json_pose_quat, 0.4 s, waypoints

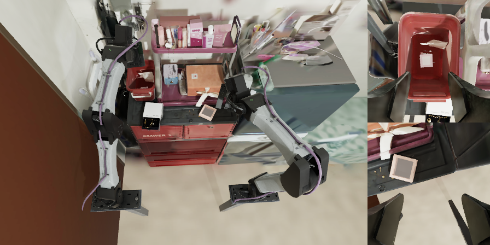R 344 -215 186, 67 -16 -73, -28 -96 -5, 87. L 564 208 232, 72 -2 -69, 2 -100 6, 56. Camera -122 24 923, 47 -3 -88, -5 -100 1
{"right": {"position": [0.344, -0.215, 0.186], "rotation": [0.028, 0.918, -0.143, 0.368], "gripper": 0.087}, "left": {"position": [0.564, 0.208, 0.232], "rotation": [0.022, 0.919, 0.023, 0.392], "gripper": 0.056}}

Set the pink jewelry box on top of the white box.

{"right": {"position": [0.386, -0.166, 0.147], "rotation": [0.036, 0.868, -0.225, 0.442]}, "left": {"position": [0.522, 0.214, 0.264], "rotation": [0.017, 0.907, 0.002, 0.421], "gripper": 0.061}}
